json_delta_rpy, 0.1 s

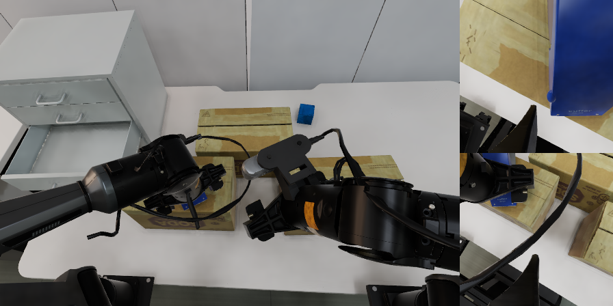R 147 -33 299, 40 29 -87, 48 -87 -7, 81. L 201 139 204, 21 11 -97, 48 -88 0, 83. Camera -11 9 705, 53 8 -84, 3 -100 -8

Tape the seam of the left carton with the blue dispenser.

{"right": {"grip": 0.82}, "left": {"position": {"x": 1.7, "y": 0.9, "z": -4.9}, "rotation": {"roll": -0.4, "pitch": 1.0, "yaw": 0.1}, "grip": 0.82}}
